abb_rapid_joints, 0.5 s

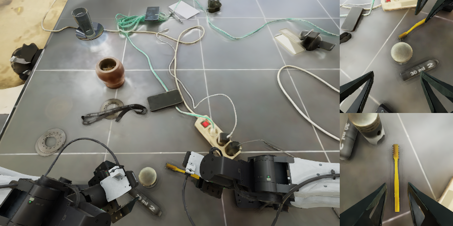R joints 79 56 22 -27 5 8, 59 -91 48, 18 46 -87, 94 -35 1, 44. L joints -110 42 21 -44 -33 -41, 32 122 79, 40 -52 -76, -85 -52 -9, 97. Camera -29 -1 619, 48 -1 -88, -1 -100 1
T_ROB_R: MoveAbsJ [78.6,56.0,21.8,-26.5,5.2,7.7], vmax, fine, tool0;
T_ROB_R: g_MoveTo 44.5;
T_ROB_L: MoveAbsJ [-109.6,42.2,21.4,-43.9,-33.3,-41.5], vmax, fine, tool0;
T_ROB_L: g_MoveTo 97.5;

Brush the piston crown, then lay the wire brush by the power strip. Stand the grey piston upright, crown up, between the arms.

T_ROB_R: MoveAbsJ [78.3,50.8,35.7,-41.6,5.0,7.4], vmax, fine, tool0;
T_ROB_R: g_MoveTo 45.4;
T_ROB_L: MoveAbsJ [-115.9,40.3,27.7,-52.1,-37.7,-52.1], vmax, fine, tool0;
T_ROB_L: g_MoveTo 98.0;
